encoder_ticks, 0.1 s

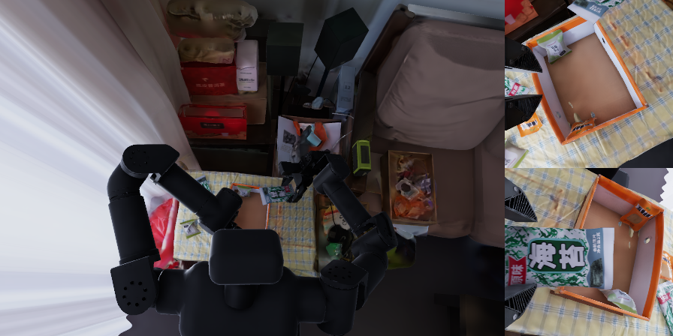R joints -36 -38 48 -87 12 19 90, 389 -142 130, -34 36 -87, 93 29 -24, 73. L joints -102 21 -119 -143 82 73 25, 255 69 207, 26 -9 -96, -83 49 -27, 29. Camera 38 -21 1417, 33 2 -94, 7 -100 0
1638,1620,2595,1061,2183,2264,3074,73,887,2286,699,424,2986,2881,2331,29

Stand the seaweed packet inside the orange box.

1653,1659,2584,1011,2105,2479,3062,68,874,2294,685,377,2966,2900,2384,28
